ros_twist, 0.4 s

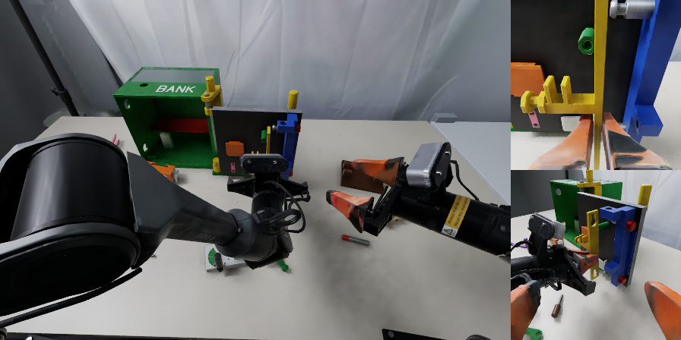R 256 -175 191, 67 70 -24, 72 -70 -3, 99. L 373 -41 105, 97 -4 -24, -5 -100 0, 6. Camera -14 -12 481, 72 0 -70, 0 -100 0

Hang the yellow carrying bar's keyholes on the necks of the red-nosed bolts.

right_twist: {linear: {x: 0.000, y: 0.000, z: 0.000}, angular: {x: 0.00, y: 0.00, z: 0.00}}
right_gripper: {position: 0.099}
left_twist: {linear: {x: 0.007, y: -0.004, z: 0.001}, angular: {x: 0.00, y: 0.00, z: 0.00}}
left_gripper: {position: 0.000}
